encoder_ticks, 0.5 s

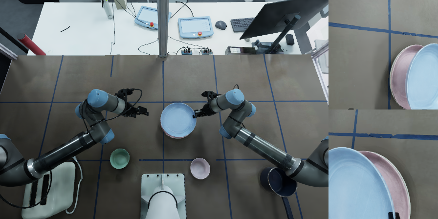R joints 44 -68 86 -40 135 67, 465 -201 96, -8 50 -86, 13 -85 -51, 4. L joints -41 -117 -98 -129 -129 -78, 451 123 179, -1 -52 -86, -1 -86 52, 88. Camera 192 -5 1068, 31 0 -95, -1 -100 0
2546,1277,3026,1588,3579,2816,4,1579,716,938,582,584,1160,88

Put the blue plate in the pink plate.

2524,1294,2958,1647,3561,2826,0,1579,716,938,582,584,1160,88
